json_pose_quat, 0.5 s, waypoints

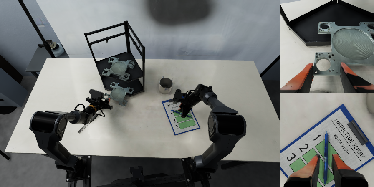R 313 -252 69, 8 26 -96, 93 -37 -2, 23. L 386 203 52, 77 -28 -58, -35 -94 -1, 44. Camera -102 -38 920, 52 2 -86, 2 -100 -2
{"right": {"position": [0.313, -0.252, 0.069], "rotation": [0.086, -0.820, -0.555, -0.109], "gripper": 0.023}, "left": {"position": [0.386, 0.203, 0.052], "rotation": [0.077, 0.874, -0.161, 0.452], "gripper": 0.044}}

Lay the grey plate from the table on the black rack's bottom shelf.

{"right": {"gripper": 0.024}, "left": {"position": [0.428, 0.197, 0.058], "rotation": [0.070, 0.871, -0.138, 0.466], "gripper": 0.032}}
